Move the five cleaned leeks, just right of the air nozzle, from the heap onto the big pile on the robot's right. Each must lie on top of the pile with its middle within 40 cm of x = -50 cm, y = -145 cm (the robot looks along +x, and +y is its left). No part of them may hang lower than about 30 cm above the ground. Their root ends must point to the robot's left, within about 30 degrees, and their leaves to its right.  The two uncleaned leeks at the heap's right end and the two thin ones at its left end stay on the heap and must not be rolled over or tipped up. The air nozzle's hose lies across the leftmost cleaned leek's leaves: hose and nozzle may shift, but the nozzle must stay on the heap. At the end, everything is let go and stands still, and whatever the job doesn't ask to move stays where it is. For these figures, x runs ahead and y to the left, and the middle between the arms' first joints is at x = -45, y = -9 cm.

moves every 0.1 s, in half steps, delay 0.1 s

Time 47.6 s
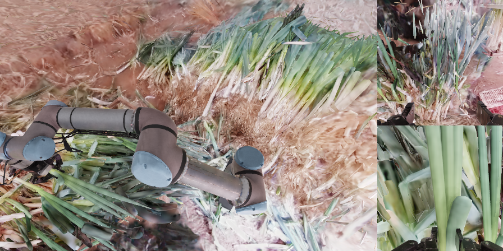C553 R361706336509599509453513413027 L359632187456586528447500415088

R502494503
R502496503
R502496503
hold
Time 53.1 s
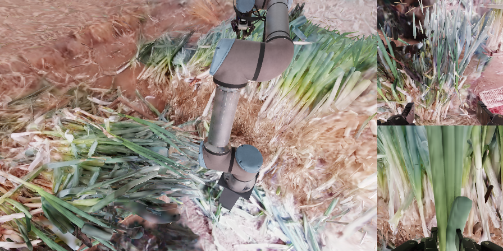C553 R578651512512599511575498434027 L359632187456586528447500415088

R734490556500474497490
R738498544499476498490
R740504533499478498490
R742510522499480498490
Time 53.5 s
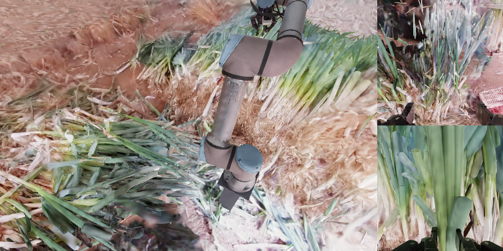C553 R610649519511599512583498444027 L359632187456586528447500415088

R742516515497482500490
R737518508497484500490
R732520504497484500490
R715526504497486500490
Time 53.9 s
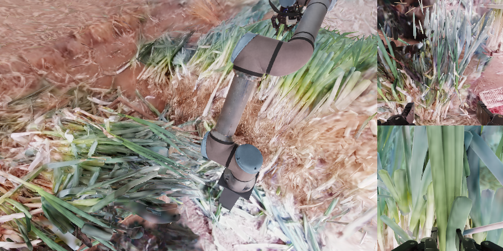C553 R639651521511599512587497450027 L359632187456586528447500415088

R700534504498488501490
R674550508497490502490
R649566511495492503490
R617578514494494502490
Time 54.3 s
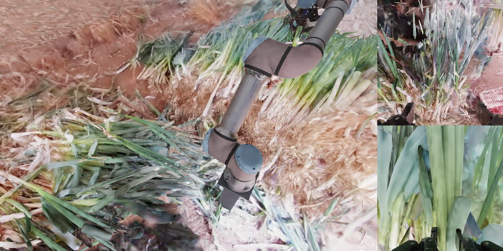C553 R662655522510599512589496455027 L359632187456586528447500415088

R591586515492496503490
R566584515492498503490
R548578513494498502490
R534564510
